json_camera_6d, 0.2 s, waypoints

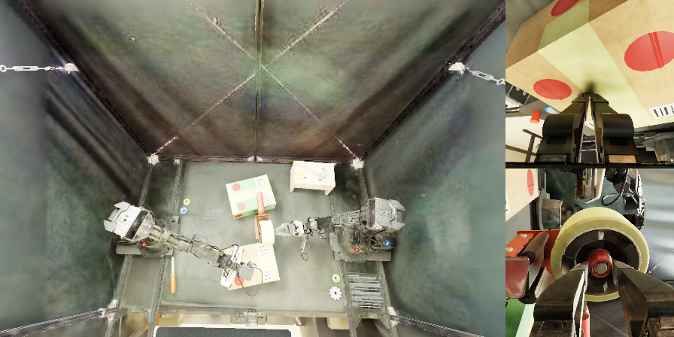R 86 268 926, -98 14 -17, 12 -33 -94, 23. L -39 438 941, 48 55 68, 35 -83 42, 0. Camera 1137, 1 -44 -90
{"right": {"position": [0.086, 0.268, 0.926], "rotation": [0.188, 0.935, -0.301, 0.117, -0.326, -0.938], "gripper": 0.023}, "left": {"position": [-0.039, 0.438, 0.941], "rotation": [-0.803, -0.036, 0.595, 0.351, -0.835, 0.423], "gripper": 0.000}}

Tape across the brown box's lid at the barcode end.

{"right": {"position": [0.085, 0.265, 0.935], "rotation": [0.173, 0.932, -0.318, 0.098, -0.338, -0.936], "gripper": 0.000}, "left": {"position": [-0.041, 0.439, 0.947], "rotation": [-0.813, -0.052, 0.580, 0.351, -0.838, 0.417], "gripper": 0.000}}
